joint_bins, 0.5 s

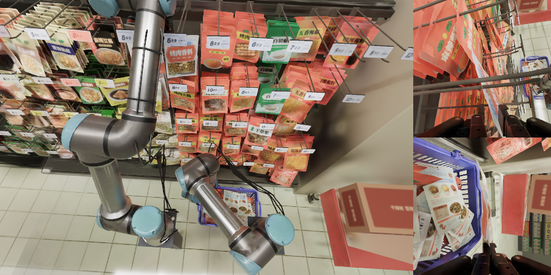R joints 130 4 86 -121 -127 -110, 237 -94 423, -14 -90 -41, -6 -41 91, 2. L joints 83 -68 29 -66 -111 -95, 625 216 1470, 19 -39 -90, -97 5 -23, 22. Camera -129 43 1941, 53 1 -85, 5 -100 2

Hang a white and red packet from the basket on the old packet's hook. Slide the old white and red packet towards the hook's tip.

128 125 129 128 130 127 1 128 130 123 131 128 128 62
